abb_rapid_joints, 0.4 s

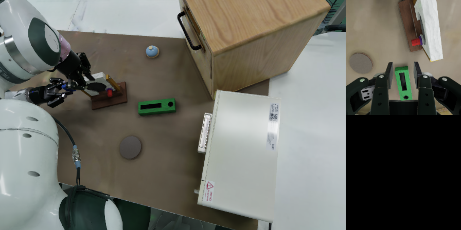R joints 0 18 33 -88 -9 101 -62, 552 -80 233, -3 -1 -100, 99 11 -3, 35. L joints -26 17 12 -135 -120 102 152, 556 80 144, 36 -93 0, -93 -36 0, 42. Camera 296 -560 810, 29 24 -93, 21 -96 -18
T_ROB_R: MoveAbsJ [-0.3,17.7,32.5,-88.5,-8.7,101.1,-61.7], vmax, fine, tool0;
T_ROB_R: g_MoveTo 35.3;
T_ROB_L: MoveAbsJ [-25.6,16.7,12.1,-134.5,-119.9,101.6,152.5], vmax, fine, tool0;
T_ROB_L: g_MoveTo 42.1;

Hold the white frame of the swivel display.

T_ROB_R: MoveAbsJ [-0.3,17.6,32.5,-88.5,-8.7,101.1,-61.7], vmax, fine, tool0;
T_ROB_R: g_MoveTo 35.6;
T_ROB_L: MoveAbsJ [-25.6,16.7,12.1,-134.5,-119.9,101.8,152.5], vmax, fine, tool0;
T_ROB_L: g_MoveTo 1.7;
